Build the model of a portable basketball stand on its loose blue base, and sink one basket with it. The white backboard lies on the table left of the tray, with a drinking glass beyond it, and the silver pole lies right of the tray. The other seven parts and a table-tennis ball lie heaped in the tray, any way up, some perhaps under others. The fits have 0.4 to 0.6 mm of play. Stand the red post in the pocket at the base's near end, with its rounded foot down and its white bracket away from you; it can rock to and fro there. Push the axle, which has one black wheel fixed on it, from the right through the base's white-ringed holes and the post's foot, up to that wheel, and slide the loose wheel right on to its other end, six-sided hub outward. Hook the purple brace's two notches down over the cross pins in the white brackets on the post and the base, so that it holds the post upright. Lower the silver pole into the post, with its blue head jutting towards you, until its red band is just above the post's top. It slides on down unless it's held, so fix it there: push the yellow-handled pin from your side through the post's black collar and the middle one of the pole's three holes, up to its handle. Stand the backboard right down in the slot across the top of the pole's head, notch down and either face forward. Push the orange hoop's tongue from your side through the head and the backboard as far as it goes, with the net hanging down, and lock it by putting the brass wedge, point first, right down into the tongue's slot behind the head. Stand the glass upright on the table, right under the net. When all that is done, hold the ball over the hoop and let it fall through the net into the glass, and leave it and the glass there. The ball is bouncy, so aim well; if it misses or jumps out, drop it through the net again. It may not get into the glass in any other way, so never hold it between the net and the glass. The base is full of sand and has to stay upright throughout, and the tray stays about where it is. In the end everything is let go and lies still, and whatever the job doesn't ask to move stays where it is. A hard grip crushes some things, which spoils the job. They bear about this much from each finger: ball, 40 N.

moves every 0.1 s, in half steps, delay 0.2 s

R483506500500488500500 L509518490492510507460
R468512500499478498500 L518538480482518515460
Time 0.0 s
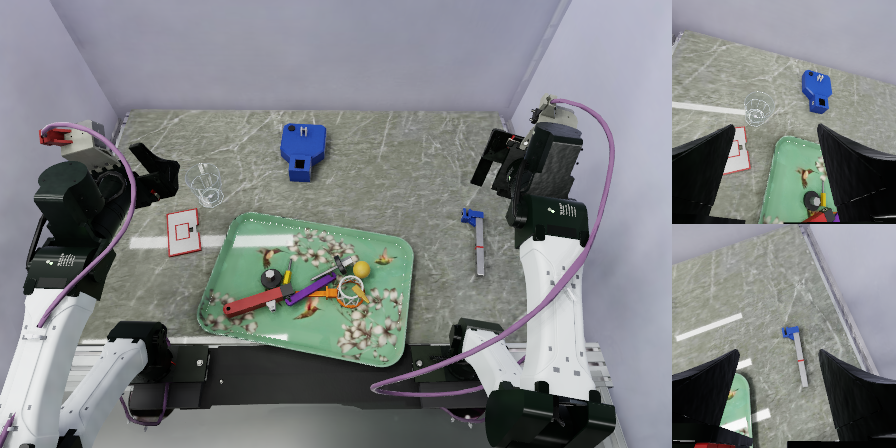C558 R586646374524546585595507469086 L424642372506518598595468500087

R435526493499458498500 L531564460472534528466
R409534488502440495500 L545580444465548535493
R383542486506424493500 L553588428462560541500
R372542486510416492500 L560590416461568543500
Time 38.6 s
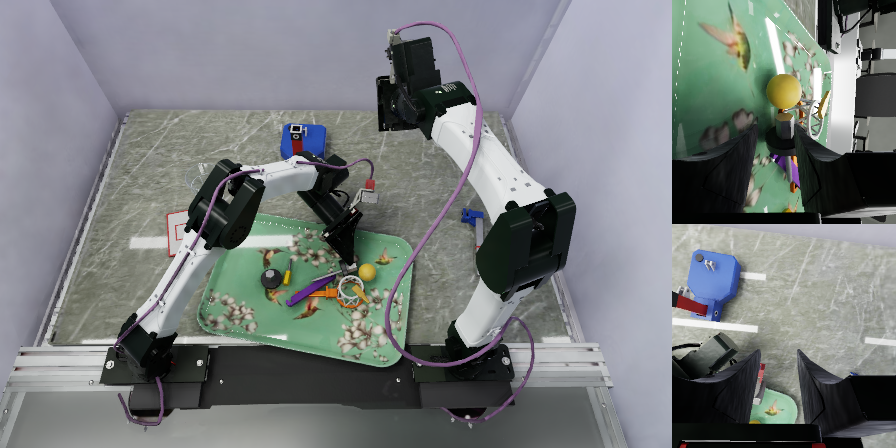C558 R536652414491563577599499512039 L517709357568540438498417445037

L502492493510502498500
L501492497511502500500
L501492497510502498500
L499492498511502500500
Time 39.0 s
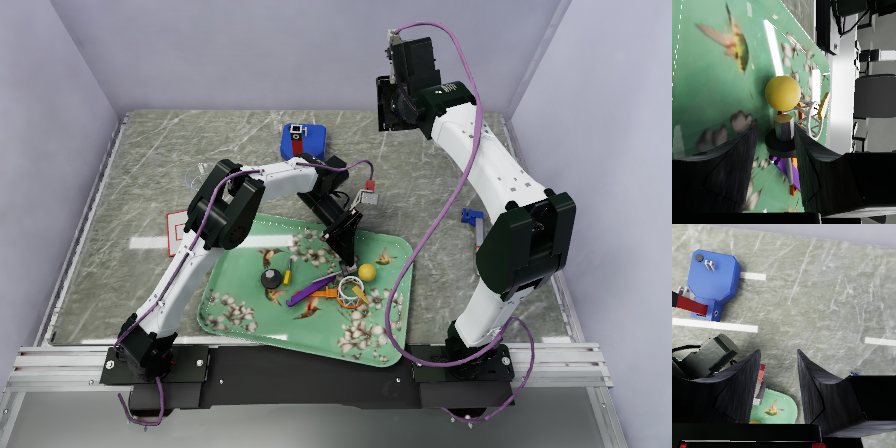C558 R536652414491563577599499512039 L517709357568539438498416445037

L500492500511502500500
L500492500511502500500
L500494500509502501500
L499494503506500500500
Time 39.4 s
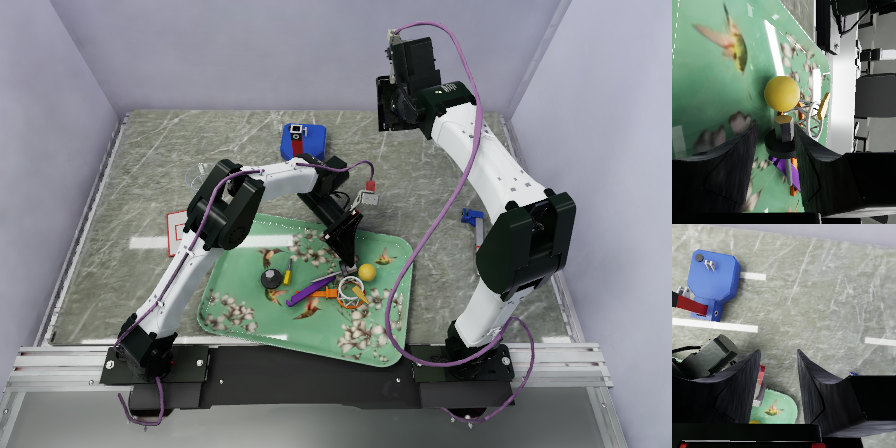C558 R536652414491563577599499512039 L518709356568540438498417444037

L500496504
hold
hold
hold
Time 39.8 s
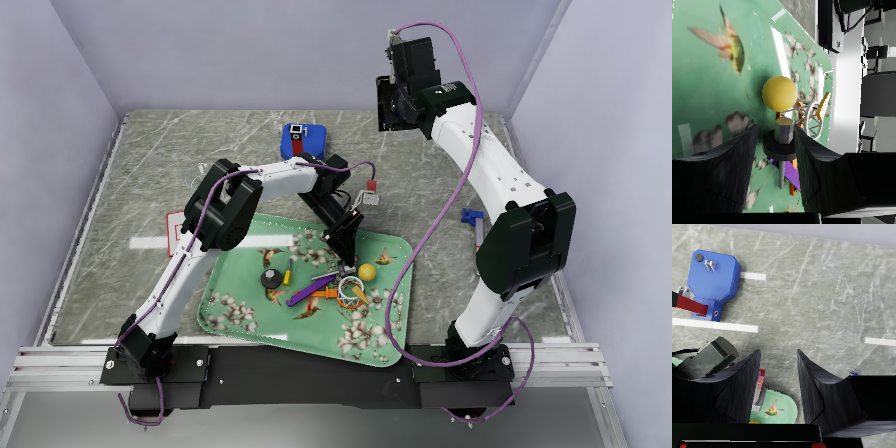C558 R536652414491563577599499512039 L518708356567542439497419441037

hold
L488498503
L478494504496502501500
L464486512
L451476523496504501500
L451470541
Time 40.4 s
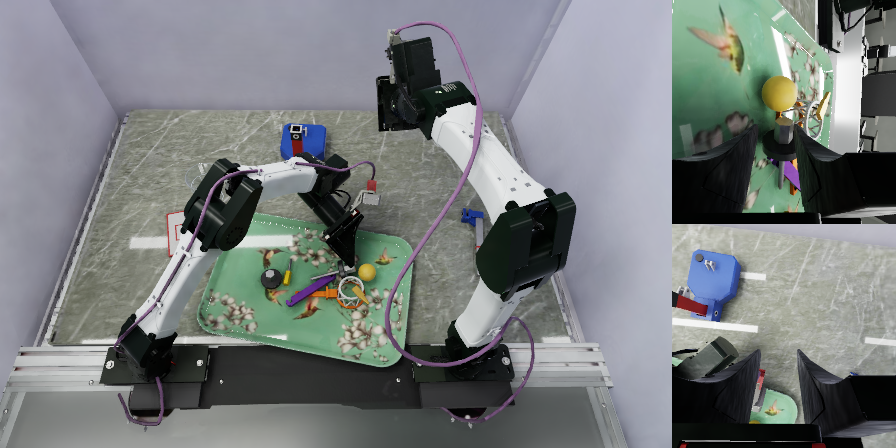C558 R536652414491563577599499512039 L517708356567542439497419441037

L454472548499500498500
L463490536498500501500
L469512519493500505500
L479526506490500506500
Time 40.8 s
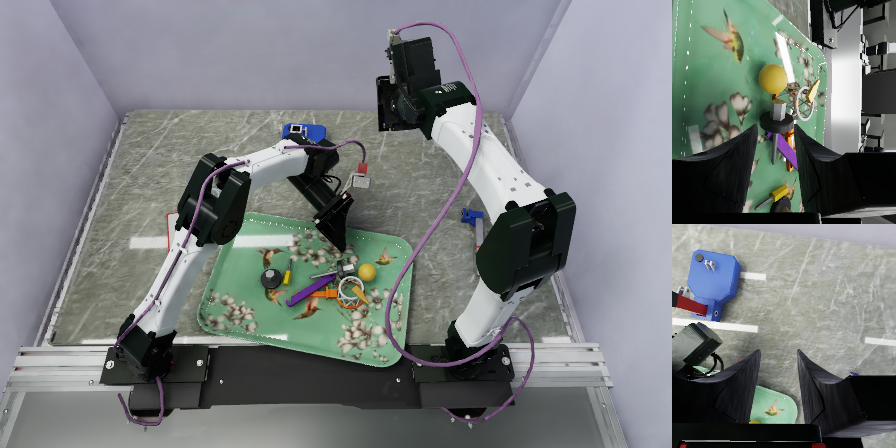C558 R536652414491563577599499512039 L512700363569542441494422438037

L487528501491500506500
L492528501491500506500
L493526503493500505500
L493526503493500505500
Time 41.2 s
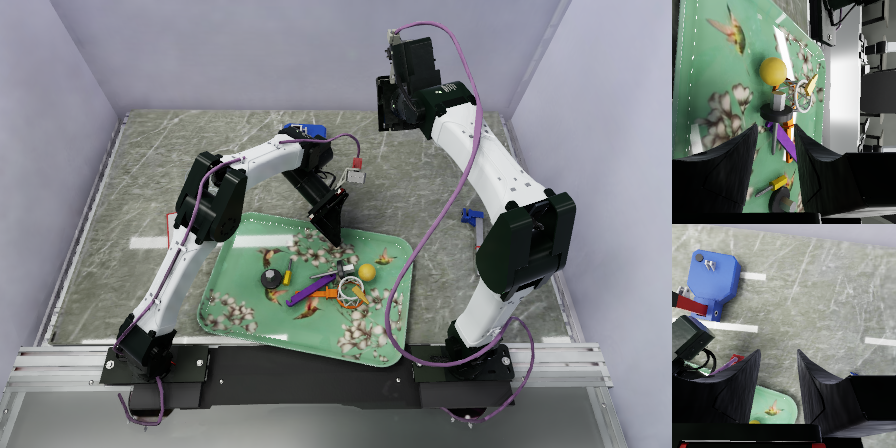C558 R536652414491563577599499512039 L510699364569542441495421438037

L493526503493500503500
L493524503493500503500
L494516502
L498504501
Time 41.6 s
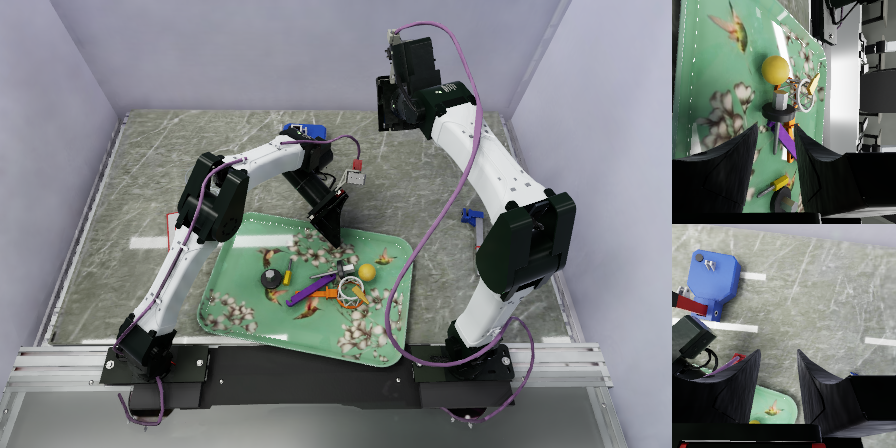C558 R536652414491563577599499512039 L509701364568542440496420440037

L503494501
L504492500
L504492500
L502494499
